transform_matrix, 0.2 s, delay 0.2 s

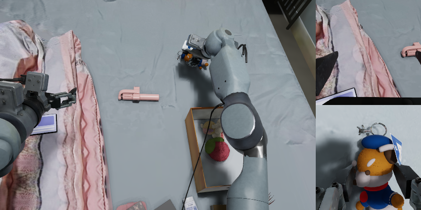R 838 -284 33, 49 10 -87, 82 -37 42, 53. L 537 203 286, 79 -13 -59, -18 -98 -2, 101. Camera 159 -13 872, 46 -10 -88, -8 -99 8
right matrix: 0.281 0.825 0.491 0.838 0.922 -0.375 0.102 -0.284 0.268 0.424 -0.865 0.033; gripper: 0.053
left matrix: 0.582 -0.175 0.794 0.537 -0.117 -0.984 -0.132 0.203 0.804 -0.016 -0.594 0.286; gripper: 0.101

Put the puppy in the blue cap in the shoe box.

right matrix: 0.278 0.825 0.491 0.837 0.922 -0.372 0.103 -0.284 0.268 0.424 -0.865 0.031; gripper: 0.036
